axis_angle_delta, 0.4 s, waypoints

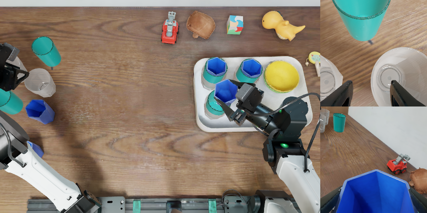R 312 -136 216, 67 72 -18, 74 -62 26, 60. L 421 494 116, 49 -36 -79, -50 -86 9, 38. Camera 35 51 906, 32 -1 -95, -1 -100 1

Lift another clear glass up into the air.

right position: 0.2 0.2 -1.6; rotation: -0.65 0.76 -0.02 0.8; gripper: 4.9
left position: 1.2 -1.4 -3.6; rotation: -0.57 0.80 0.19 0.7; gripper: 3.8
